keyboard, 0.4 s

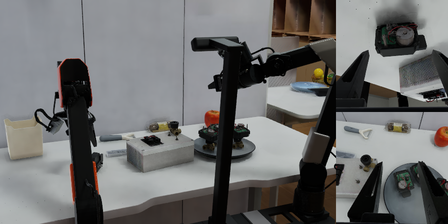R 155 277 1329, -49 34 80, 86 0 52, 44. L -249 457 1237, 30 95 -3, 22 -4 98, 82. Camera 528, 0 26 96, 100 0 0

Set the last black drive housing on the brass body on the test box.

L> a1 f1 s1 k1 q4 l1
